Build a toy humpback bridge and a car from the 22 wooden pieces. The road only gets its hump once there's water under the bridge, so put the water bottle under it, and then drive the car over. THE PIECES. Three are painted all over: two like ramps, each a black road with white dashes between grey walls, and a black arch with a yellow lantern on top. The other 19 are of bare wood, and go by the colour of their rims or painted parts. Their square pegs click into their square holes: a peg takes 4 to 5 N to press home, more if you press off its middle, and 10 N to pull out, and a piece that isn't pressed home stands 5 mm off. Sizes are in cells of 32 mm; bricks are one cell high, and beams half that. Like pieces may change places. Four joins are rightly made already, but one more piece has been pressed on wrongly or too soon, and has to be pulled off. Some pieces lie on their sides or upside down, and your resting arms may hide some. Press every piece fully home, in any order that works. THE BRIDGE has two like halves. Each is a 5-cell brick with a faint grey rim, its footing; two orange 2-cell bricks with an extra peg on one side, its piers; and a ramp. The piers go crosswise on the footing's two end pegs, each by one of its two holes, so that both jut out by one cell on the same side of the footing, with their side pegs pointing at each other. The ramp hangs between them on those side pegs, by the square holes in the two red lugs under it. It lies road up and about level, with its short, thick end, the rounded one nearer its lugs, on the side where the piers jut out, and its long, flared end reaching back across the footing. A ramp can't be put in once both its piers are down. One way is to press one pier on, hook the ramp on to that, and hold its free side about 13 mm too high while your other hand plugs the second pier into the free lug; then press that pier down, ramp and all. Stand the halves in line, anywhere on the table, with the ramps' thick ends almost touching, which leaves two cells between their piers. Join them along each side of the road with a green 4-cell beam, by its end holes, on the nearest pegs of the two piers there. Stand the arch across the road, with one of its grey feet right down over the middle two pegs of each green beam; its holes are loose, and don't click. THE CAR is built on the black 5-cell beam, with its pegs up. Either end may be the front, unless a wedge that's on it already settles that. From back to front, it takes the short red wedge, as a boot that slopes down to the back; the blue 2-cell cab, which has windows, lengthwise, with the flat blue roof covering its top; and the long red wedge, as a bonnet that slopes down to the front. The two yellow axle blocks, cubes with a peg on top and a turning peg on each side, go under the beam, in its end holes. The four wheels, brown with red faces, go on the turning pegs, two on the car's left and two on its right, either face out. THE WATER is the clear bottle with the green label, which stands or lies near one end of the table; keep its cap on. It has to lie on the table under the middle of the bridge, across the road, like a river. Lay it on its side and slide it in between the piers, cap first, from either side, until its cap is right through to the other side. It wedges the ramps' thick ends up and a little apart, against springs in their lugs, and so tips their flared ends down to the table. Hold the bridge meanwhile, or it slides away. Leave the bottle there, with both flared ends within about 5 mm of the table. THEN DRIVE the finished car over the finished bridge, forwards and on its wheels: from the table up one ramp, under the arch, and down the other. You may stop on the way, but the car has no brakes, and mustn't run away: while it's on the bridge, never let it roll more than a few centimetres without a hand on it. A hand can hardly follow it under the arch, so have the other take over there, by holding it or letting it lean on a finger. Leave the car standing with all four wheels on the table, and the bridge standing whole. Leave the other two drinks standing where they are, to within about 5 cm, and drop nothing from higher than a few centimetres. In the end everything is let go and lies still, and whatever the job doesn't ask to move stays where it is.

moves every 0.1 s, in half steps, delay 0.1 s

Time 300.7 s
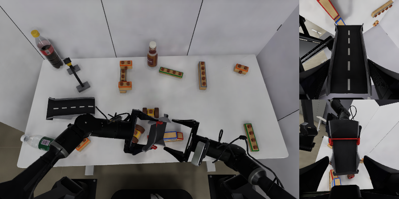C565 R519662295407506535528450582099 L506657293590543501523449583092

R510520492494498496500 L498506494
R506520493494498496500 L498506494
R504520494494500496500 L498506494
R502520495495500493500 L498506496
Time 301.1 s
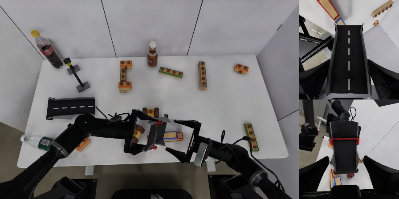C565 R521662294406506535528450582099 L506657293590543501523449583092

R502522495495500493500 L498504496
R503522497495500493500 L498504496
R503522497496502495500 L498504496
R503520497496502495500 L498502496
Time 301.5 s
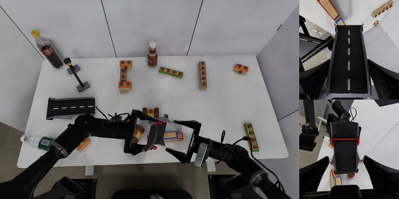C565 R521662294406506534527450582099 L506657293590543501523449583092

R504520498496502495500 L498502496
R504520500496502495500 L498504496
R503520501496502495500 L498502496
R502520499496502495500 L498504496
R502520499496502495500 L498504496
R504520500496502495500 L498502496
R510516492493502492500 L505496502507506501490
R515510483491504489500 L511490506514512503490
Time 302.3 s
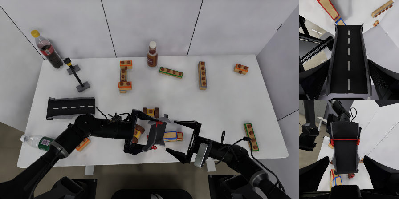C565 R521662293406506534527450582099 L506657293590543501524449583092

R525504477490510487500 L519482516528518504490
R534498478491516484500 L525476524534522504490
R547484494495528489500 L528474527541524505490
R558476511497536493500 L529476529543524504490
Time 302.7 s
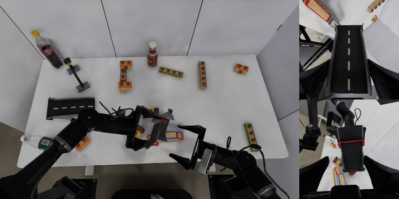C565 R524659288408510537528451582099 L509654296590544499531438572092

R560470540500544500500 L529478529543524504490
R556468559502546506500 L529480529541524505490
R542478556502536504500 L522486521530518505490
R545478562500536506500 L521486520530518505490
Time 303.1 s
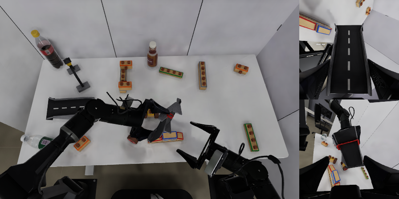C565 R532652292416508554543449575099 L514651301589547498541425552092

R551474568501540508500 L522484521534520504490
R543478558501534508500 L518486518529516503490
R552480563500538506500 L522486521529518503490
R559480565500540506500 L525486524532518504490
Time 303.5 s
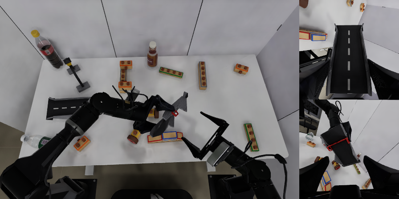C565 R538647300426502567558451565099 L517649304587548497546419535092

R551486557498534505500 L521488520528516504490
R560488558498536505500 L520488522531516502490
R568488561496540506500 L522488523536518503490
R557492550497534503500 L519490520529516503490
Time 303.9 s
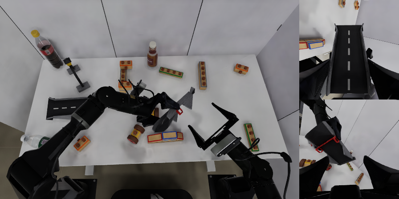C565 R546643308439498579570453553099 L521647308586550497550415518092

R563494550495538504500 L522490521532516504490
R575496552493542505500 L525488524534518504490
R563500543493534503500 L519490520529514503490
R567500542491534506500 L520490522531516502490
